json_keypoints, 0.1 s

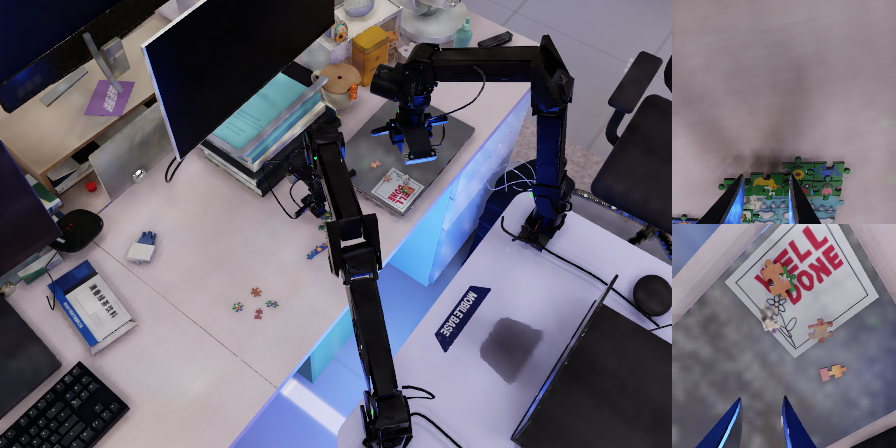R 331 -229 93, 0 0 -100, 63 77 0, 22. L 392 -18 21, 2 -1 -100, -19 -98 1, 27. Camera -120 610 1219, 33 -43 -84, -79 -61 0
{"right": {"points": [330.3, -229.1, 213.3, 317.2, -244.9, 93.3, 343.8, -212.5, 93.4]}, "left": {"points": [389.9, -16.7, 141.0, 387.4, -40.8, 21.1, 396.5, 5.0, 20.8]}}

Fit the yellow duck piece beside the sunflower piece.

{"right": {"points": [330.1, -229.2, 213.6, 317.1, -245.1, 93.5, 343.9, -212.4, 93.7]}, "left": {"points": [390.4, -15.8, 138.7, 388.6, -37.2, 18.9, 396.6, 2.9, 18.6]}}
